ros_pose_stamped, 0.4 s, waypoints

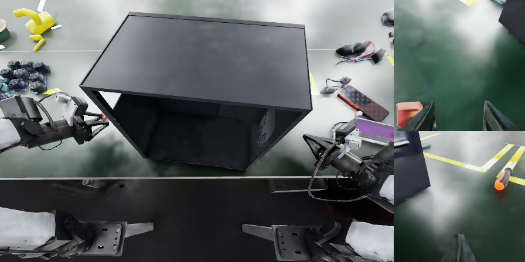R 283 -334 64, 78 57 -27, 58 -81 -2, 0. L 340 333 54, 60 -61 -53, -68 -73 8, 42. Camera 54 6 554, 45 1 -89, 2 -100 0
right_pose: {position: {x: 0.2834, y: -0.3344, z: 0.0640}, orientation: {x: -0.759, y: -0.239, z: -0.574, w: 0.192}}
right_gripper: {position: 0.0000}
left_pose: {position: {x: 0.3396, y: 0.3331, z: 0.0545}, orientation: {x: 0.820, y: -0.300, z: 0.440, w: 0.208}}
left_gripper: {position: 0.0422}

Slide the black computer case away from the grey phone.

left_pose: {position: {x: 0.3151, y: 0.2699, z: 0.0707}, orientation: {x: 0.743, y: -0.373, z: 0.483, w: 0.274}}
left_gripper: {position: 0.0279}
